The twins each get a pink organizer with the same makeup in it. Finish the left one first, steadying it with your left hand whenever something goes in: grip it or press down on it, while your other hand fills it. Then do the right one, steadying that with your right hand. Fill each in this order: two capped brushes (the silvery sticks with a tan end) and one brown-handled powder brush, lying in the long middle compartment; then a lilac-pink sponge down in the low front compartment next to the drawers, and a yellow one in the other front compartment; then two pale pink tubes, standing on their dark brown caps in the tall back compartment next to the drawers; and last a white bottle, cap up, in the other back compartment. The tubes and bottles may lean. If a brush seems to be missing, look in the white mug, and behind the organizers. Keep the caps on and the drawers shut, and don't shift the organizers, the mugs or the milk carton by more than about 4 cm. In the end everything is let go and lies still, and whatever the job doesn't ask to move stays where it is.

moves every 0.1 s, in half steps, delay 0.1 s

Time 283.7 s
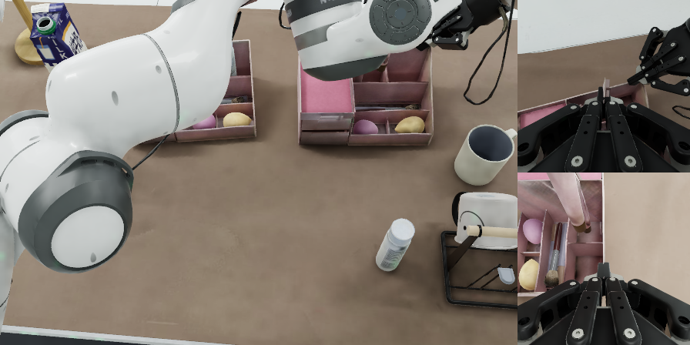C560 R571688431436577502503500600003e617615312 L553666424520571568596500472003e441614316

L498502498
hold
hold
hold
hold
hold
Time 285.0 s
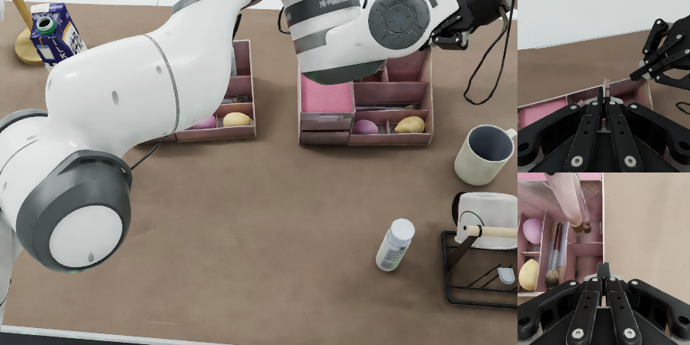C560 R571688431436577502503500600003e617615312 L552670423519572567596501472003e440614316

L511580511
L515566511506502497498
L519554510508502497498
L519536510508502497498
L519526510508502497498
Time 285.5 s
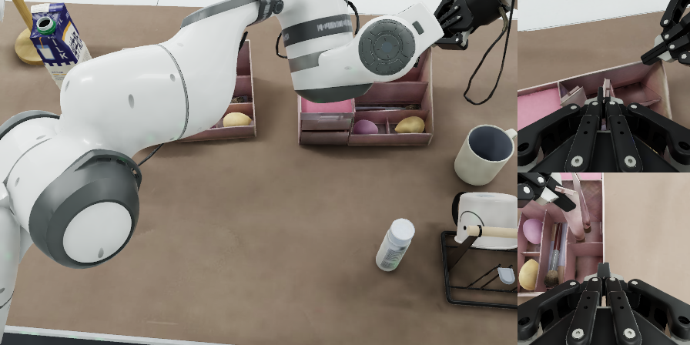C560 R571688431436577502503500600003e617615312 L551684423518574565596500473003e441617318

L519514510508502499498
L517506511510502499498
L517502511510502497498
L519502510508502497498
L517502511508504497523
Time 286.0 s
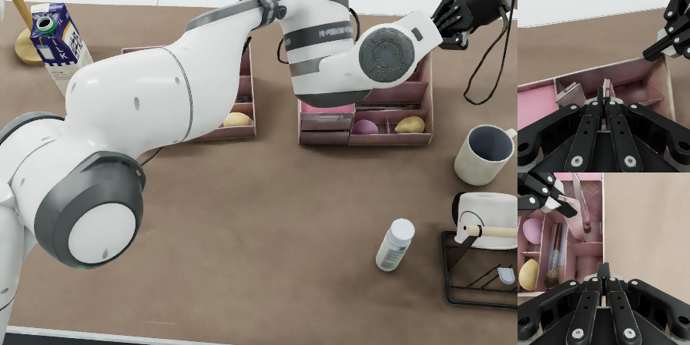C560 R571688431436577502503500600003e617615312 L551686423518574565596500474003e442618318

L517502511508504499523
L515504511506502499523
L513504507504502500510
L511502507
L507500509
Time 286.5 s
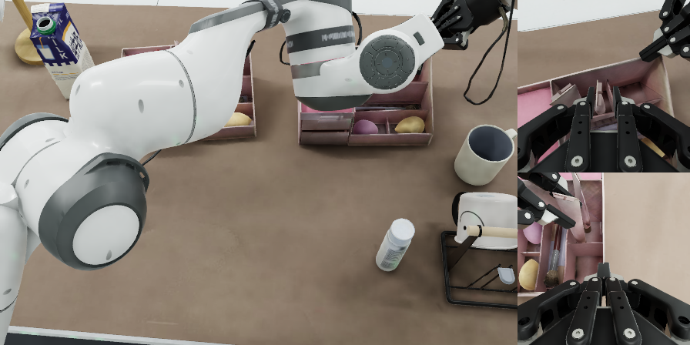C560 R571688431436577502503500600003e617615312 L552687423519572567596501472026e442619318

L505498508
L503498506
hold
hold
hold
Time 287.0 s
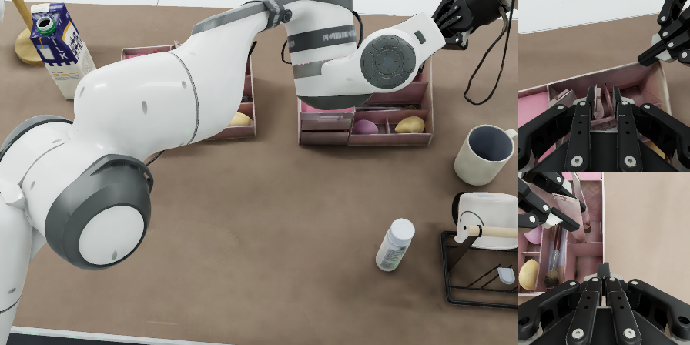C560 R571688431436577502503500600003e617615312 L553686424520571568596500472026e443620318

L498482498
L498464498
L496436496
L493414491
L489414485
L474422460494500503500
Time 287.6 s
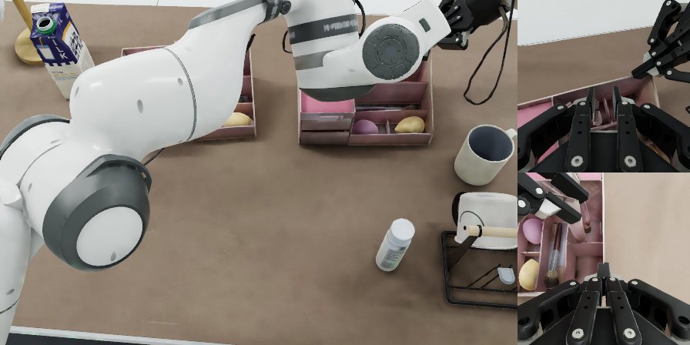C560 R571688431436577502503500600003e617615312 L554678426521568570596499472026e443618317

L462434437494500503500
L449448420492502505500
R500500500500500500527 L435468401490500505509
R500500500500500500527 L426482390490500503509
R500500500500500500526 L421492381490500503508
